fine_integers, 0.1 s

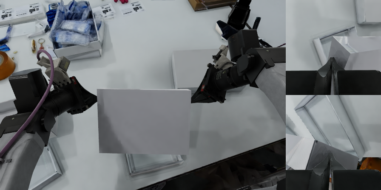R 329 -206 188, 34 41 -85, -50 -68 -53, 0. L 416 94 192, 57 -62 -54, -32 -77 55, 0. Camera 112 20 703, 46 -13 -88, -27 -96 0
32935,-20630,18800,-24678,8278,-2759,0,41553,9390,19177,22825,-1280,8987,0

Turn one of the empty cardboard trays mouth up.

33814,-18404,23117,-23786,7757,-2229,0,37852,6362,23990,20205,-2627,9530,0
